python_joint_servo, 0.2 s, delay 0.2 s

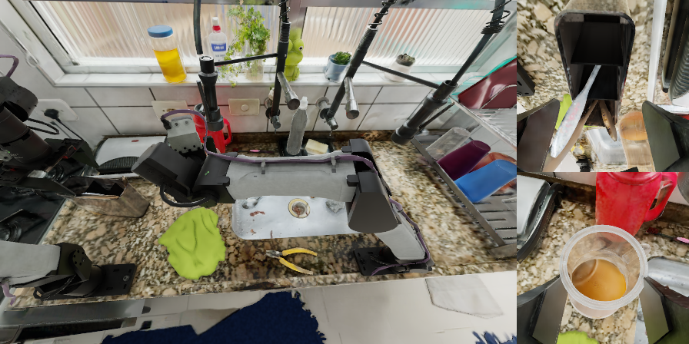R joints 77 137 122 -23 61 31, 264 138 173, 94 18 -30, 21 -98 6, 72. L joints 16 82 72 -80 -2 -66, 219 432 163, 0 3 -100, 99 -14 -1, 87. Camera -83 0 561, 60 -7 -79, -7 -100 3
right.servo_j([1.351, 2.389, 2.129, -0.402, 1.061, 0.540])
right.gripper.move(0.072)
left.servo_j([0.272, 1.426, 1.258, -1.400, -0.032, -1.158])
left.gripper.move(0.087)

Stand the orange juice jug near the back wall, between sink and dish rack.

right.servo_j([1.350, 2.400, 2.079, -0.324, 1.062, 0.557])
right.gripper.move(0.031)
